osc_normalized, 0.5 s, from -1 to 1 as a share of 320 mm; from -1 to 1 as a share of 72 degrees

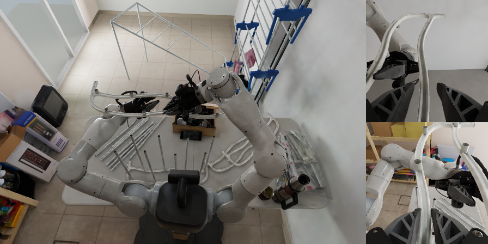R 281 81 744, -11 82 -57, 99 13 0, 15. L 368 138 723, 6 -86 51, 100 7 0, 31. Camera -193 -2 1379, 56 2 -83, 6 -100 1

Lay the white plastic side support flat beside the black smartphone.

[0.001, 0.001, 0.028, 0.000, 0.000, 0.000, 1.00, 0.000, 0.000, 0.000, 0.000, 0.000, 0.000, 0.25]
